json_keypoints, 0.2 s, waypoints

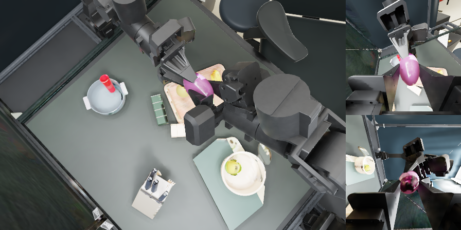R 22 -52 326, 6 100 2, 1 -2 100, 28. L 23 -29 334, 3 -84 -55, -93 18 -32, 37. Camera 150 24 756, -12 -13 -98, -70 72 -1
{"right": {"points": [15.0, -172.0, 323.2, 22.1, -51.8, 301.5, 22.5, -52.8, 350.0]}, "left": {"points": [20.0, 71.3, 399.2, -2.9, -24.1, 324.5, 49.9, -34.2, 342.7]}}

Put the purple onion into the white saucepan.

{"right": {"points": [15.1, -171.6, 323.3, 21.3, -51.6, 315.8, 21.5, -52.0, 335.8]}, "left": {"points": [19.4, 71.6, 396.6, 14.2, -27.4, 328.3, 32.8, -30.9, 334.8]}}
